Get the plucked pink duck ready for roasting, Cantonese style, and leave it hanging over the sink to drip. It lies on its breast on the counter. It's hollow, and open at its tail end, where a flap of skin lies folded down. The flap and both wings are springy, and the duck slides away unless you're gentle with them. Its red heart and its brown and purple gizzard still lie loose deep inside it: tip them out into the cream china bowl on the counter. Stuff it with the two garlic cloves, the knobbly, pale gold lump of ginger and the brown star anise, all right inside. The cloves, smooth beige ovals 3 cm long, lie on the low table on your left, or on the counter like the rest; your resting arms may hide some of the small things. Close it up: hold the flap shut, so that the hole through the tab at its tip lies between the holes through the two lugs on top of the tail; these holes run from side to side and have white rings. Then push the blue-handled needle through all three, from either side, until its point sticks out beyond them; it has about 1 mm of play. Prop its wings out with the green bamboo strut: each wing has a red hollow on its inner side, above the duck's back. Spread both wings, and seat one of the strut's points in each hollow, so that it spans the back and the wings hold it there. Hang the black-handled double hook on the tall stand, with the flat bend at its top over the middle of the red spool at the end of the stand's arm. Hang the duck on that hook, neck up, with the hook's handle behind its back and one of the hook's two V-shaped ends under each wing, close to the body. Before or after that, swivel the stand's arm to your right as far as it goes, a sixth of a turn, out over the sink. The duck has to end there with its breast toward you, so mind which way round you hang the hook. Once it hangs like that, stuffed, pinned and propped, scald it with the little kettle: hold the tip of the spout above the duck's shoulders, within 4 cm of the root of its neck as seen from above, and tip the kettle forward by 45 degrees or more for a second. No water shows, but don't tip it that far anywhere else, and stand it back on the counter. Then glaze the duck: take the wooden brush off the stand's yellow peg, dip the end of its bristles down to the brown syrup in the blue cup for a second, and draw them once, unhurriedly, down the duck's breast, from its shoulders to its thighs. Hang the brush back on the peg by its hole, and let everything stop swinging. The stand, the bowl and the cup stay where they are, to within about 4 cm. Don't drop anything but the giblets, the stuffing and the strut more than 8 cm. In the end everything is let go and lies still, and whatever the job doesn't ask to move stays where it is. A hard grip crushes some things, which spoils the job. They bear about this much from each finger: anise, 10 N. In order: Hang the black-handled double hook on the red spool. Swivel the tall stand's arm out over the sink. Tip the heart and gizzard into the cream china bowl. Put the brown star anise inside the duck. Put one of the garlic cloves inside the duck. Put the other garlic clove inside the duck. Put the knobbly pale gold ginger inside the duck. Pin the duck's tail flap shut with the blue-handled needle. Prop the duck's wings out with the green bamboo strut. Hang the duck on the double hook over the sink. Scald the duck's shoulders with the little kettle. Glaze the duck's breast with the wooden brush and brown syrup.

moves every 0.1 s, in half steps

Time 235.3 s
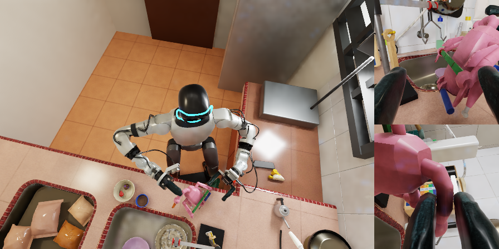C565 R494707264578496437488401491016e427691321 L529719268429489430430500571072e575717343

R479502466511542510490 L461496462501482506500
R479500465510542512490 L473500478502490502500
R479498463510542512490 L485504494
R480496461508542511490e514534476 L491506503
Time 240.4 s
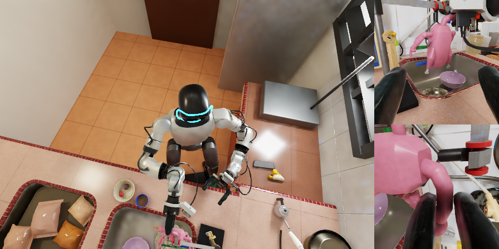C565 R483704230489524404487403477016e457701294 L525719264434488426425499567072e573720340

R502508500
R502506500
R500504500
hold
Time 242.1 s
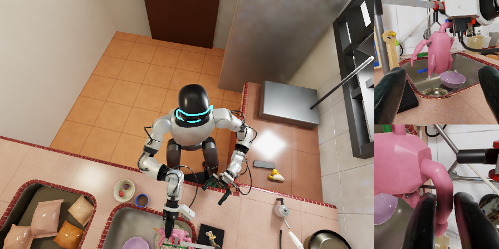C565 R482709228489534407486406468016e457701294 L525719264434488426425499567072e573720341

R502502500504500499514e506510501 L527510508507486497489
R500500500502500498506 L556520518511472496489
L550516516509474495494
R500508502504500499505 L553510514507472495487
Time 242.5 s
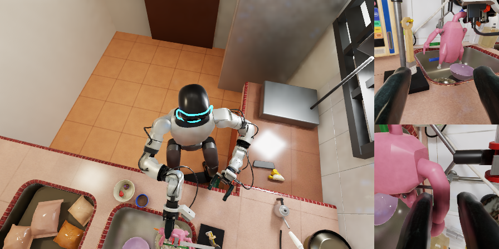C565 R482709228490534407486407467023e458702294 L532723266444495417417497556059e575718346

R500506502502500498507 L564514518509468493488
R500506502502500500505 L552514516509474495493
R502498514 L555510514509474497489
R504492529 L566516518511468496490
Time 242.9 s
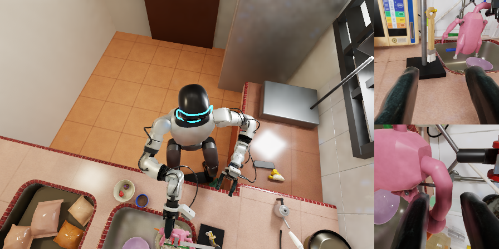C565 R482709229490536407486407466028e457702295 L542726269459503409409497541043e577715352

R504492527 L556516516509472495494
R505484535498490500500 L557512513507470497500
R507480546496482499500e467506515 L567516514509466495500
R507484537496484499500e474510514 L555516514509474495500
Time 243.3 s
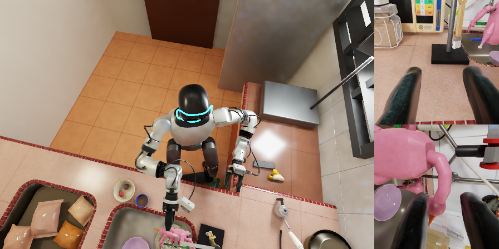C565 R483707236495535407488407465028e453702296 L553730272476510403403497523040e578712358

R507486535495478493500 L555512510509472497500
R501484536494470487500 L567516510509464497500
R494490538496470473500 L581524512510456498500
R497492532500474462500 L583526510510454498500
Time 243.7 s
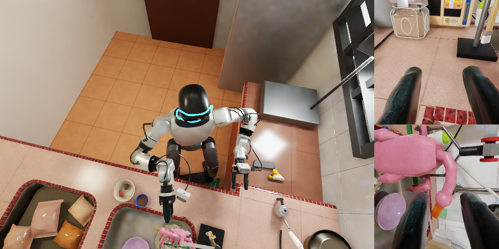C565 R482708242512535407483408464028e446708303 L563732274497515401400498502040e578711360

R491492521501484456500 L584524508510452499500
R485494516503488454500 L584528508510452499500e487520508
R486498514505490454500 L582528506508452501500e485526504
R484500514505492452500 L584526506508452499500
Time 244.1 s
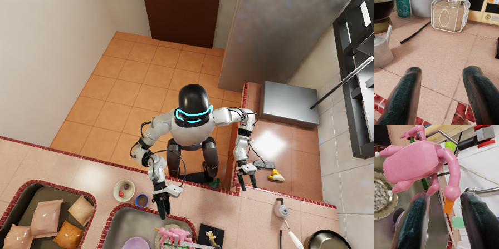C565 R479709245526532409461417459028e443716312 L577736274525519405404496474040e576714360

R484502514505494452500 L584524504509454497492
R482504515505494454500 L582524504508454499492
R482506515505492454500 L582524506508452501492
R483508516507492455500 L582524508508452501500
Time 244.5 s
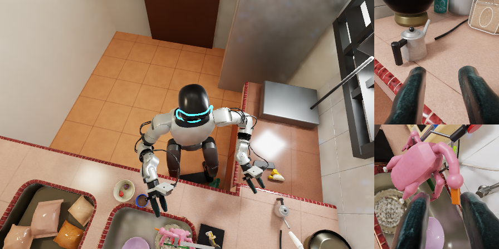C565 R474710247536526410440433456028e445723319 L590740273549522416414497449031e574718356

R483510516507492453500 L584526508508452499500
R485510518509492455500 L586528507508452499500
R489512517508490459500 L583536496508462499500
R494510515505490466500 L576540489506474499500
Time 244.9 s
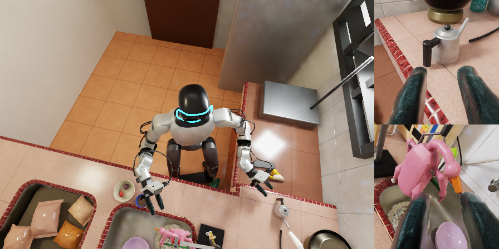C565 R470711248542520412427450453028e448727324 L601743272567525430428497430029e572722350

R498510514504492472500 L567540488506482499500
R502506512505492479500 L554530492505486497500
R500508514506490471500 L535516499505492497500
R495514518508490461500 L519506505503496496500
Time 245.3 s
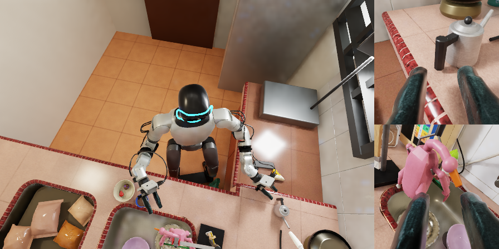C565 R467713250547514413420466451028e450729326 L609749270572527436434499425029e570724343

R500512516506490471500 L509500505
R502508514504490472500 L508498503
R502508514504490472500 L506498503
R500508516504490470500 L506498503
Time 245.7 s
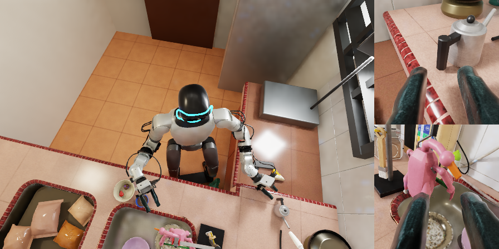C565 R465714251550509414416480449028e452731328 L610749270573527437435499424029e570724343

R506504513503492480500 L504496503
R506504513503492480500
R506506513503490478500
R504508515504490474500
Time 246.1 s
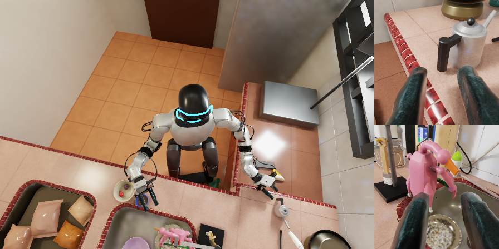C565 R463715252552504414415493448028e453731329 L610749270573526437435500424029e570723343

R504506513504490476500
R508502511502492484500
R513500508501492492500
R517498509501492496500
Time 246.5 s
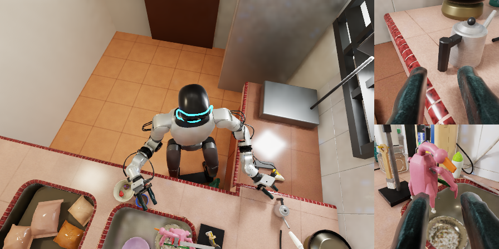C565 R462716253552501415415500448028e454732329 L610749270573526437435500424029e570723343

R517500509501492496500
R517500509501492496500
R517498507498492498500
R515498506498494498500
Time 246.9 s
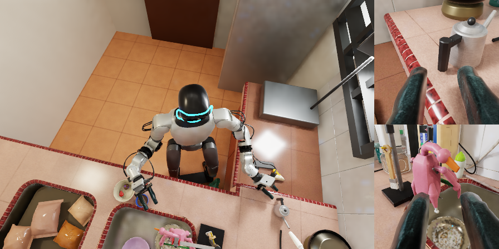C565 R463716253554501416416501446028e454732330 L610749270573526437435500424029e570723343

R510498503
R506498503
hold
hold
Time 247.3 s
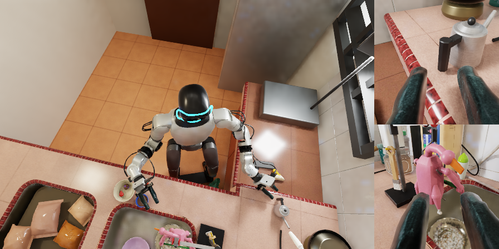C565 R464716254555500417417501445028e454732330 L610749270573526437435500424029e570723343

hold
hold
L510504489
L519506481500502500500
L526510474
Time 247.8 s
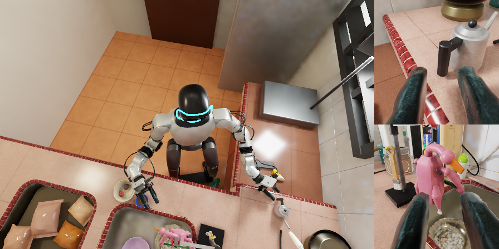C565 R464716254555500417417501445028e454732330 L612749268573526436434500425029e570723340

L526512474500504500500
L526512474500504500494
L526510474500502500494
L517508484
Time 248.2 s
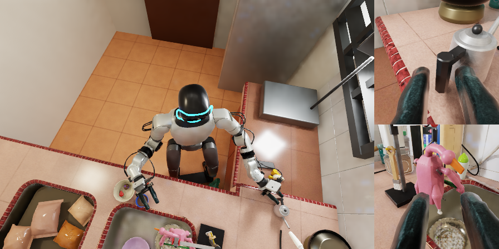C565 R464716254555500417417501445028e454732330 L617751263571526435433499426024e569722334

L507506493
L499502496502502500476
L497500495500502500476
L495500493500502500486
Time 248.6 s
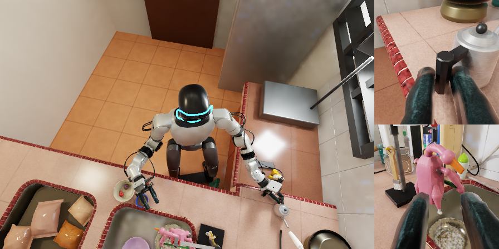C565 R464716254555500417417501445028e454732330 L618751263572526435433500426014e569722333

L495500493500502500486
L497500495500502500486
L497500495
L497500495
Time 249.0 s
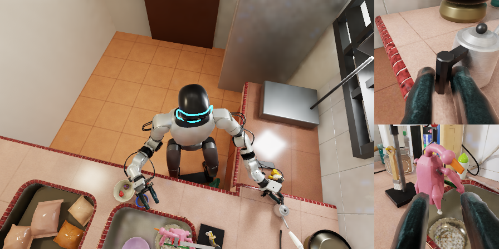C565 R464716254555500417417501445028e454732330 L618751263571526435433500426014e569722333

L496452497
L496404497
L473378494498510502490
L451376489497518504490
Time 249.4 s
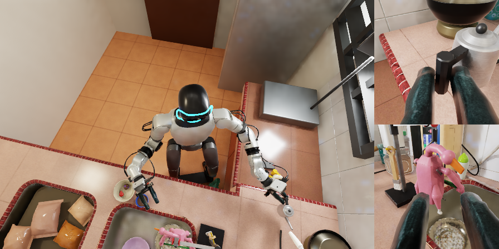C565 R464716254555500417417501445028e454732330 L616736262569526433430502429014e575717338

L421392484499530504490
L402404481499538504490
L391416484499542504490
L391420486497542504490
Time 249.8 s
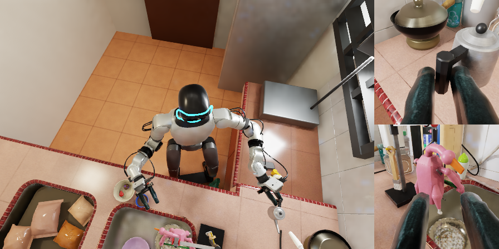C565 R464716254555500417417501445028e454732330 L599721259551528419415502447014e580710342

L391420484497542504490e510478498
L391420484498542502490e506478485
L407426484498538500490
L421440488501534496490
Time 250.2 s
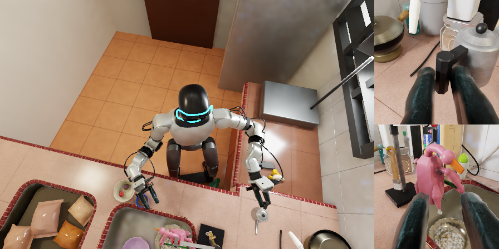C565 R464716254555500417417501445028e454732330 L579709256528528408404502471014e581705339

L437452489503528496490
L435458486505528495490
L431466486507530493490
L445474488507526493490
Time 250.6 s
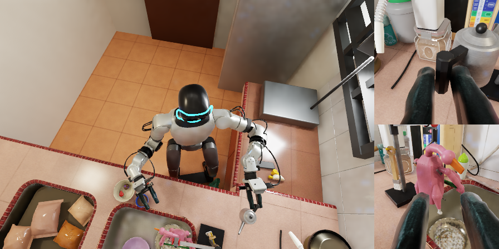C565 R464716254555500417417501445028e454732330 L566701253511530405401507491014e581700333

L445478486508526489490
L442476483510528487490
L456482485507520491490
L454488485510522487490
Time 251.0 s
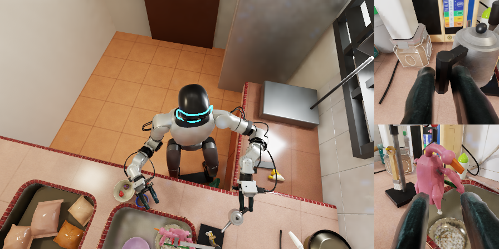C565 R464716254555500417417501445028e454732330 L556697250497534406401515508014e580696327

L446486480511526483490
L462484482508520489490
L466490483510518487490
L457486479511522483490
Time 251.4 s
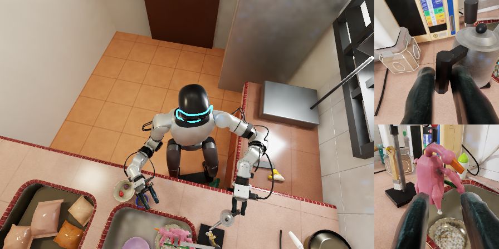C565 R464716254555500417417501445028e454732330 L546695247486540410406524525014e577691320

L462482482506518489490
L472490482508514489490
L470488481508516489490
L461478480504520488490
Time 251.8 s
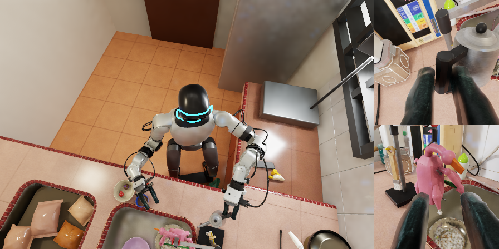C565 R464716254555500417417501445028e454732330 L538693245477546414413530539014e573686314

L482488487503510492490
L488490488503506494490
L484486487501508496490
L480480487501508496490
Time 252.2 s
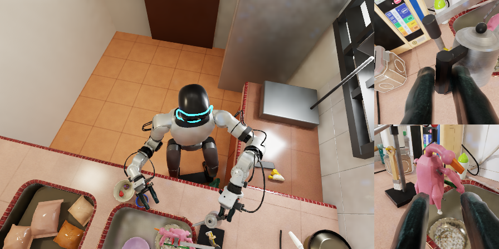C565 R464716254555500417417501445028e454732330 L534693244474550417417533546014e570683312

L485482490501506496490
L487482490500506498490
L489484490500506498490
L487482490498506498490
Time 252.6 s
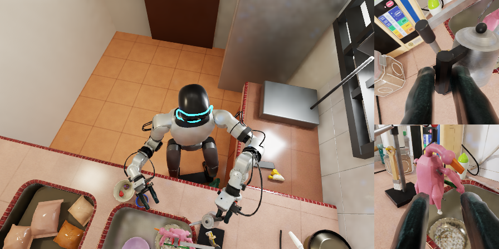C565 R464716254555500417417501445028e454732330 L531693242472554421422535551014e568681310

L485480490498506500490
L489482490
L495482493
L499482496495500503490
